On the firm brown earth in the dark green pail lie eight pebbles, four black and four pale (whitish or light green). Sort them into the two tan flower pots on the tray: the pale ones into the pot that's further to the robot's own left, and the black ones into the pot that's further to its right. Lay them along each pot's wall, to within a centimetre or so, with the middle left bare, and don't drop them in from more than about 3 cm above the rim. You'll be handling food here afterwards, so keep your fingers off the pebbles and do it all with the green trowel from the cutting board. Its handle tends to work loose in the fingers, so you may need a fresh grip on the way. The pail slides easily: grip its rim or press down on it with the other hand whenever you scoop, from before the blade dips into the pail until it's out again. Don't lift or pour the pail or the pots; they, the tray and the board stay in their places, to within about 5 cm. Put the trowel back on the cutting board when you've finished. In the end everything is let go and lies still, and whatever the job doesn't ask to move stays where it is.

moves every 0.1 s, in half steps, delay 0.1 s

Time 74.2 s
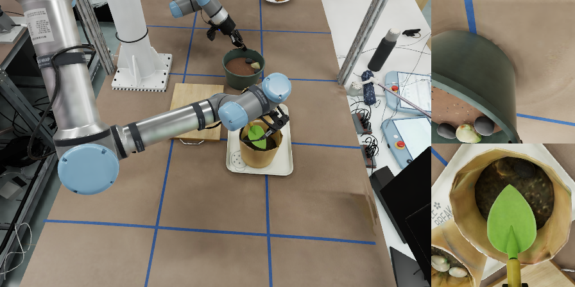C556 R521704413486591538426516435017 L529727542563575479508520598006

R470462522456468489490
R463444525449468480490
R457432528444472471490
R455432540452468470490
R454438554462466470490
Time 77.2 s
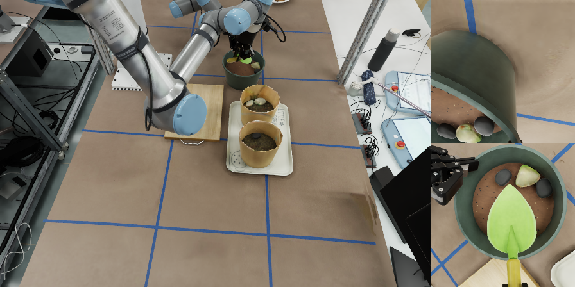C556 R515703493480597515568525432017 L529728542563575479508520598006

R501512510
R503504506
hold
hold
hold
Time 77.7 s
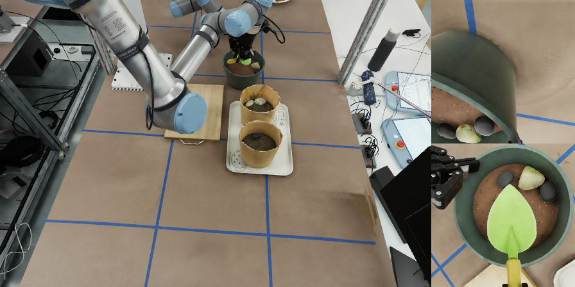C556 R515705495480597515569525432017 L529728542563575479508520598006

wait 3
R500518498
R500538498499500504490
R502562500
R502582498495500507490
R500578500497500506490
R500568498
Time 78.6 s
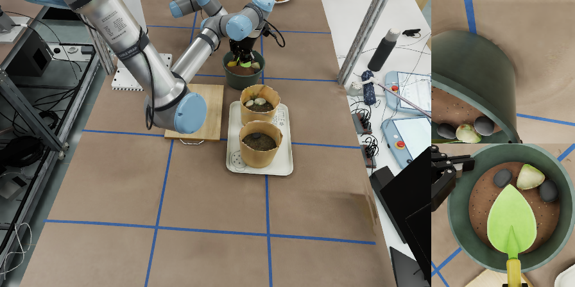C556 R515711496478597514569526432017 L529728542563575479508520598006

R508550501500500502490
R518536502502500500490
R526526501504500498490
R532520502505500495490
R541506507500500500490
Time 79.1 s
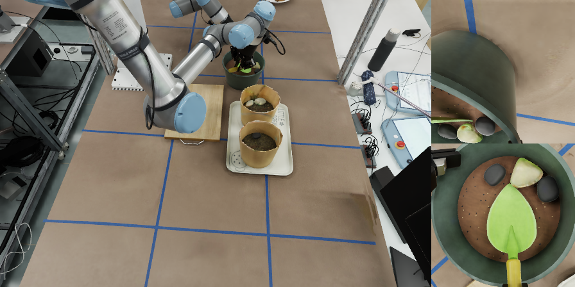C556 R517718496477596515568526432017 L529728542563575479508520598006

R548494510494500503490
R550488512491500507490
R552484514487500508490
R543490509493500505490
R537498503498500500490
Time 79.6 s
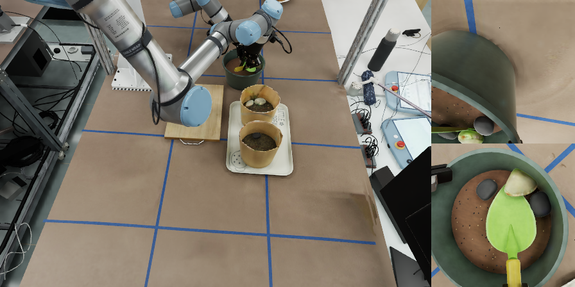C556 R523718498476596512568526432017 L529728542563575479508520598006

R524504495501496490490
R513510488501492480490
R504514481503484461490
R497520476503480445490
R491522475510478434490
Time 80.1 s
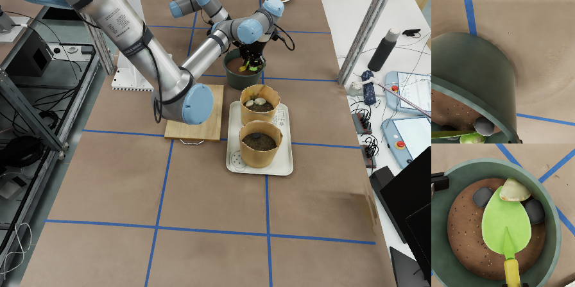C556 R527718498482598512572521434018 L529727542563575479508520598006

R487522475515480428490
R481516478524486433490
R475510481531490438490
R472500485532494452490
R468494488532498464490
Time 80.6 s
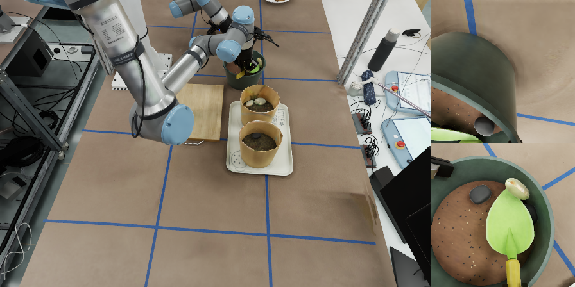C556 R525721494515597520582499442017 L529727542563575479508520598006

R475492493525498477490
R481494494516500486490
R488496498509500493490
R494498499505500495490
R496500499
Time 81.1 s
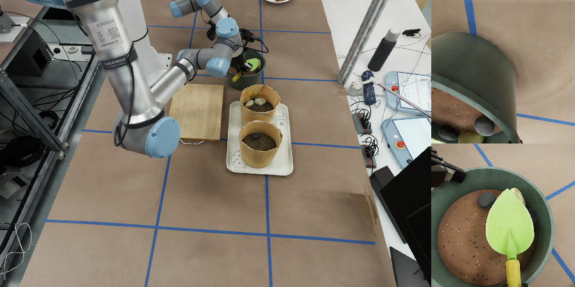C556 R522720493526591531582496442017 L529727542563575479508520598006

hold
hold
hold
hold
hold
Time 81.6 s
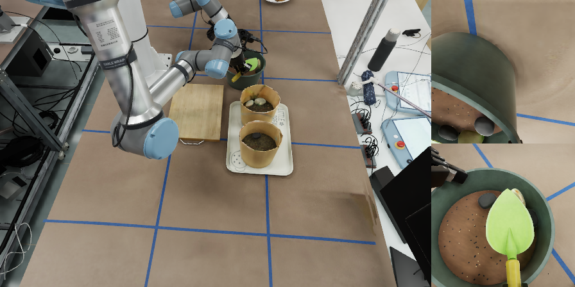C556 R521720493527591532582496442017 L529728542563575479508520598006

hold
R502474502491500505490
R502450504483500510490
R507398509468500522490
R512352515455500530490
R503336522455514540490
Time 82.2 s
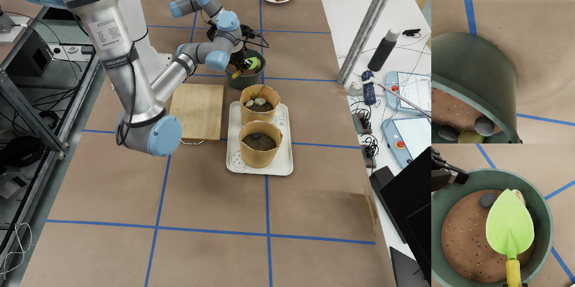C556 R521715493523594526582495443017 L529728542563575479508520598006

R489330528459530545490
R468370532479554545490
R450412534499576540490
R440448540515592536490
R439474544524602531490
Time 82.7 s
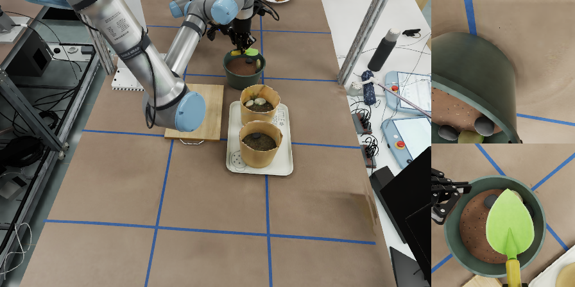C556 R519695498505600508570503429017 L529728542563575479508520598006

R448516537523594525490
R459554527523582521490
R469574514516556516490
R480584502509536511490
R490566497505520507490
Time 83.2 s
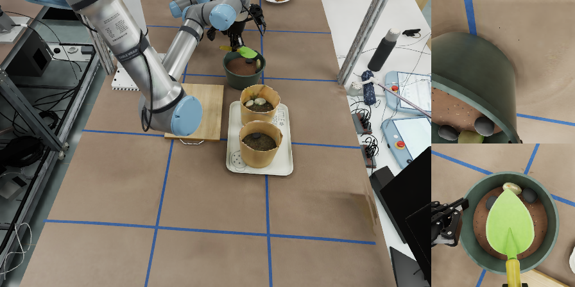C556 R512698503498598519531519407017 L529728542563575479508520598006

R494546497502510504490
R498528496
R500516498
R500508498
R500506498
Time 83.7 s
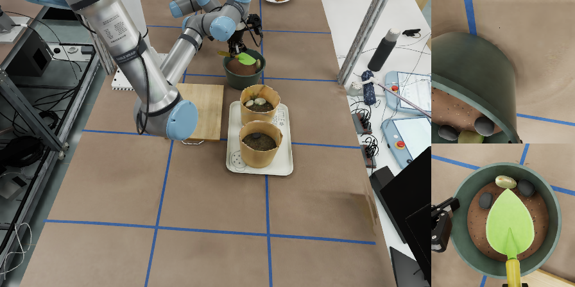C556 R511704502497598521525521405017 L529728542563575479508520598006

hold
hold
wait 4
R500518500498500502490
R500536502499500506490
R500558502497500508490
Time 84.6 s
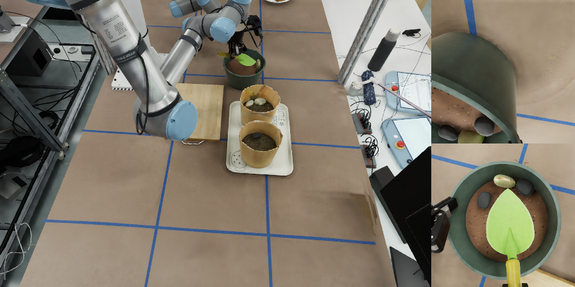C556 R511706502497598521524521405017 L529728542563575479508520598006

R499574504497500510490
R499570504499500510490
R499560504499500508490
R506544499502500502490
R511532495502500498490
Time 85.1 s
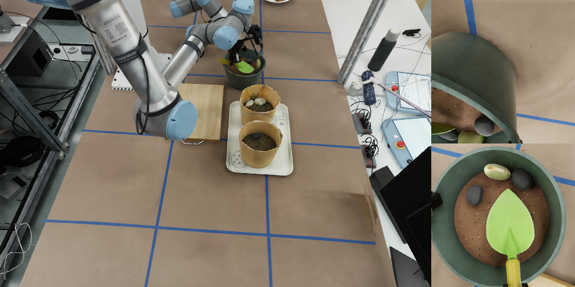C556 R511715502492598519523521405017 L529728542563575479508520598006

R519524492503500494490
R522520485503500492490
R526518485505500489490
R528516484505500489490
R528512484505500489490
